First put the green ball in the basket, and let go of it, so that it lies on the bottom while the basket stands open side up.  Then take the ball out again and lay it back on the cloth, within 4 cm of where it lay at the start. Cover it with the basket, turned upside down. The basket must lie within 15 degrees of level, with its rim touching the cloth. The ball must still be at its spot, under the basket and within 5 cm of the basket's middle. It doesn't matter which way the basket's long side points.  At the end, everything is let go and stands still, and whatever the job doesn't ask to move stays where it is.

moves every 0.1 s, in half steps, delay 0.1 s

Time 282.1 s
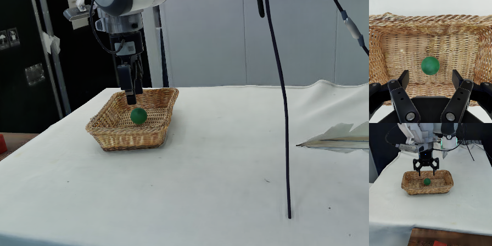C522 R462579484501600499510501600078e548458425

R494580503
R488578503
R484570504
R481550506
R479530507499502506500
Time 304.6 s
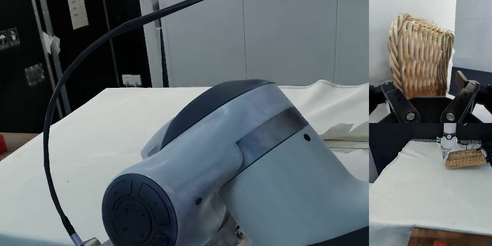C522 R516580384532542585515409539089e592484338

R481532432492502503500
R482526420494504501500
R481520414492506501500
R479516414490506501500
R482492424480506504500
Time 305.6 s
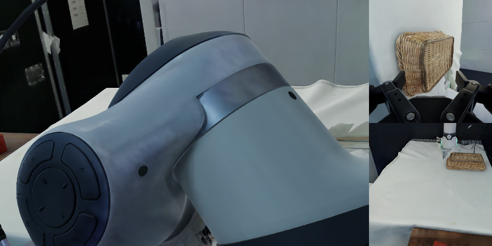C522 R505568366527555579523417550089e589479341

R534464480464502502500
R536496485476500499500
R531518488483498496500
R525528489490498497500
R519528488492496497500
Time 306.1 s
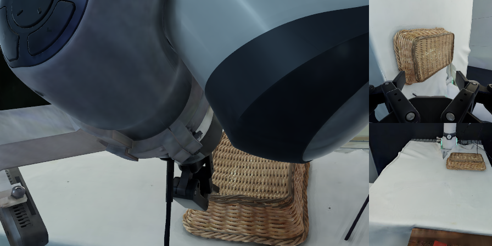C522 R507560365527565571526424559089e593467346

R516526484492496497500
R514522482492496499500
R514522482492496499500
R512520484492496499500
R512520484492496499500
R512520484492498499500
R512520484492498499500
R512520484492498499500
R512520484492498499500
R512520484492498499500
R514520484492498499500
R513514488494498499500
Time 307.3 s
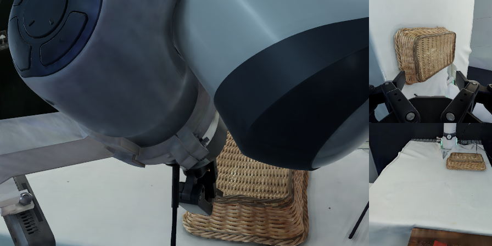C522 R508562364527566571526424560089e593467346

R509508493
R505504495
R501502496
hold
hold
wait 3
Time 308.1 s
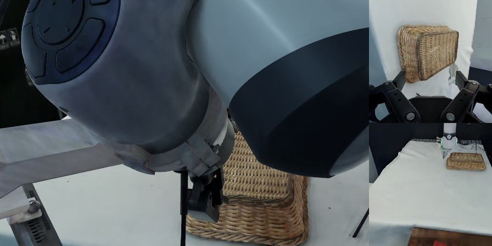C522 R509563364526566570525425561089e594467346

hold
hold
hold
hold
hold
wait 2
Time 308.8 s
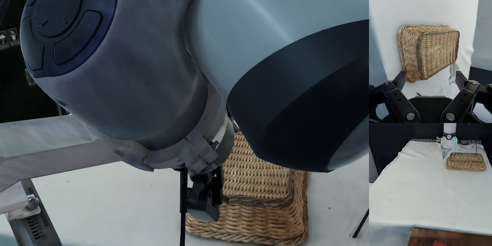C522 R509563363527567570525426562089e594466346

hold
hold
hold
hold
hold
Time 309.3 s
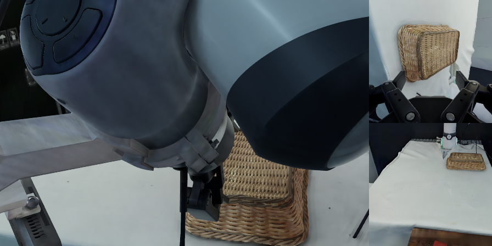C522 R509563363527567569525426562089e594466346

done
